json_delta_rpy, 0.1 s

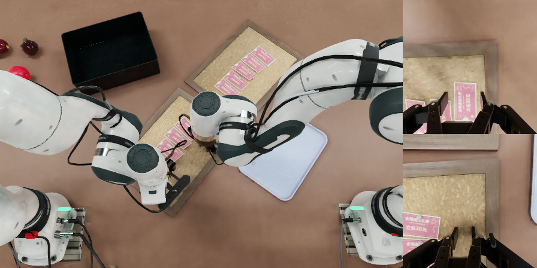R 230 12 17, 0 1 -100, -63 -78 -1, 29. L 98 161 29, 2 1 -100, -76 65 -1, 63. Camera -91 12 1038, 34 1 -94, 0 -100 -1

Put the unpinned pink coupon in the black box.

{"right": {"grip": 0.32}, "left": {"position": {"x": 0.4, "y": 0.1, "z": -2.1}, "grip": 0.71}}
